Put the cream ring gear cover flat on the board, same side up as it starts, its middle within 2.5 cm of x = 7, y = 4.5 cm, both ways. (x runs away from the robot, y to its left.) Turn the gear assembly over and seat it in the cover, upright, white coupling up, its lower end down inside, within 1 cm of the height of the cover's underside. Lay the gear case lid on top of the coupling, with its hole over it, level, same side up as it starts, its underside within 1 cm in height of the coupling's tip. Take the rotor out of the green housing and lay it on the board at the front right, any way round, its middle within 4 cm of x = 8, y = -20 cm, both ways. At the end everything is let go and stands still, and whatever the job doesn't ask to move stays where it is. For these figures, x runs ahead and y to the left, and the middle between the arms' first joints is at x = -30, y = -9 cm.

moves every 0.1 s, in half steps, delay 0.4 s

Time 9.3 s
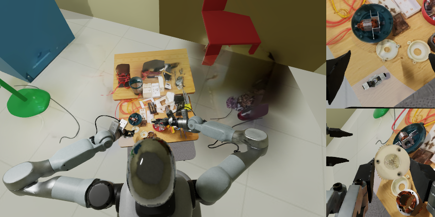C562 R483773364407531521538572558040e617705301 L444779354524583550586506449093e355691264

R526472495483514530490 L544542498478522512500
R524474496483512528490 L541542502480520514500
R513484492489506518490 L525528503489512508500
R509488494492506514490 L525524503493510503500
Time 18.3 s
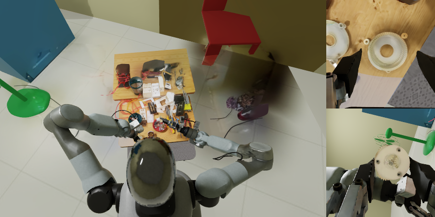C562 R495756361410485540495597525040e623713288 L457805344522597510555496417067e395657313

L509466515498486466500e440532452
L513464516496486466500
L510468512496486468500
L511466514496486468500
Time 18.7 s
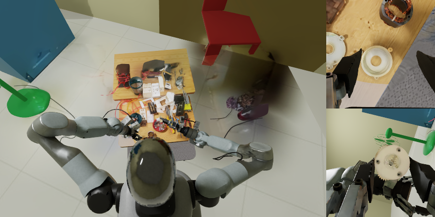C562 R495756361410485540495597525040e623713288 L460796345543590510560480423067e382657303

L510468512496488466500
L511466514498486466500e465542468
L510468512496486468500
L512464512496486466500
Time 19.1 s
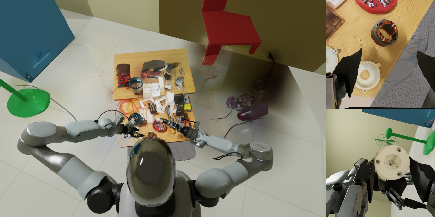C562 R495756361410485540495597525040e623713288 L463788347563576513560463429067e372663294

L513464514496486466500
L510468512496486468500
L511466514496488468500
L510468512496488468500
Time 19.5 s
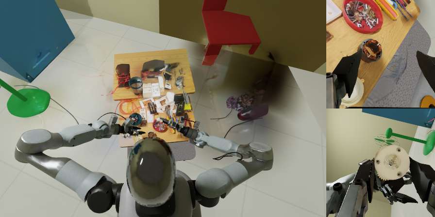C562 R495756361410485540495597525040e623713288 L467779350581556519554444437067e366672288

L510468512496486468500
L514468510496486466500
L516468511496486466500
L518472511496488468500
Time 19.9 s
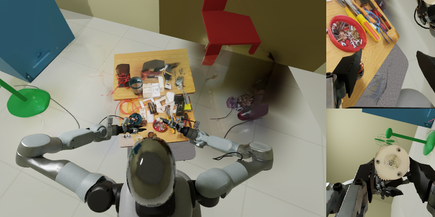C562 R495756361410485540495597525040e623713288 L470771352590536525544430443067e363679286

L520472508496488468500
L526472507496488466500e504548511
L528472507496488466500e507550515
L532474508496488466500
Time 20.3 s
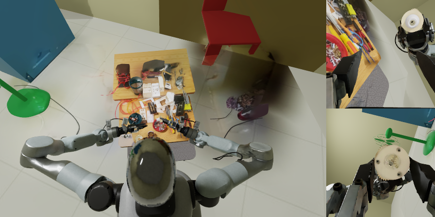C562 R495756361410485540495597525040e623713288 L473765354593516533532420449067e362685286

L538476507496488468500
L525490501497494482500
L507498497
hold
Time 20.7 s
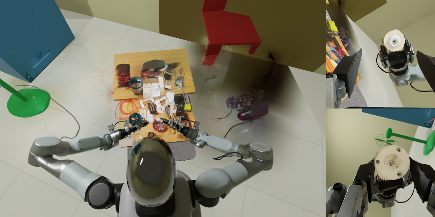C562 R495756361410485540495597525040e623713288 L479757357590491543513412454067e364695290

hold
hold
L518498507500500500494
L530498511500498500494
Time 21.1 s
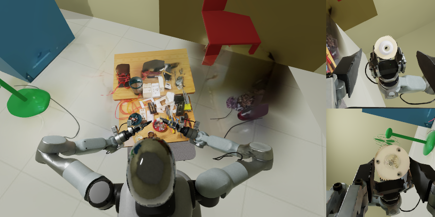C562 R495756361410485540495597525040e623713288 L482756357588485545507411455067e366699293

L534496508500500500488
L527498503498500500488e520494529
L515498503500500500488e517488525
L514498499500502500488
L513502502500500500490
L513500504502500500494
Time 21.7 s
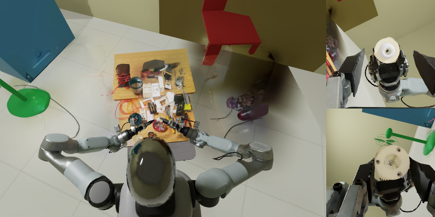C562 R495756361410485540495597525040e623713288 L487755359587485546508411456055e368700296

L513500504
L513500504e514494518
L513502504e514494518
L510500500
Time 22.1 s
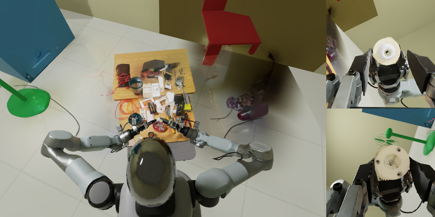C562 R495756361410485540495597525040e623713288 L490755359588484545507411455043e371699300

hold
hold
hold
hold
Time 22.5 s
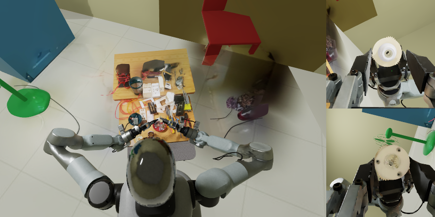C562 R495756361410485540495597525040e623713288 L492755360588484545507411455042e373699302

L500500500500500500492
L500500500500500500492
L500500500500500500484
L500500500500500500484
L500500500500500500484
L500500500500500500484
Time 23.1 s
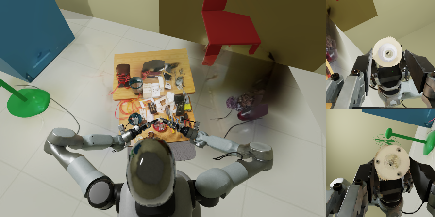C562 R495756361410485540495597525040e623713288 L492755360588484546507411455037e373699303

L500500500500500500486
L500500500500500500489
L500500500500500500493
L500500500500500500493
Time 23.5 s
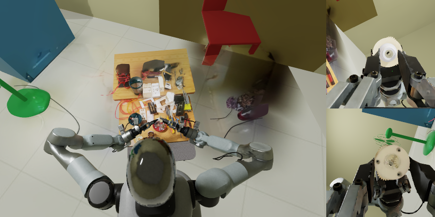C562 R495756361410485540495597525040e623713288 L492755360588484546507411455019e373699303

L500500500500500500493
hold
hold
hold
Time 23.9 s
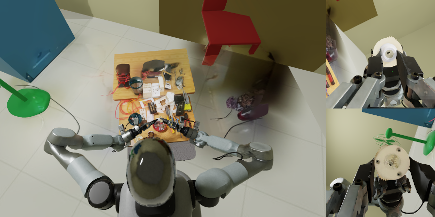C562 R495756361410485540495597525040e623713288 L492755360588484546507411455017e373699303

R500502500500500500523
R500502500500500500523
R500500500500500500518
R500500500500500500507
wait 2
